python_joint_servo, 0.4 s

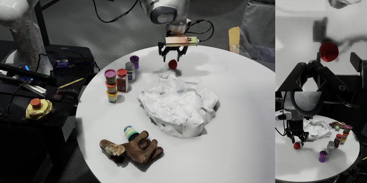R joints 11 39 12 -107 -12 143 -79, 574 254 49, -4 1 -100, -94 -33 3, 64. Camera 701 -905 906, -18 71 -68, 97 25 0
arm.servo_j([0.199, 0.677, 0.215, -1.859, -0.209, 2.501, -1.379])
arm.gripper.move(0.064)

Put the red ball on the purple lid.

arm.servo_j([0.228, 0.735, 0.184, -1.825, -0.243, 2.554, -1.358])
arm.gripper.move(0.062)
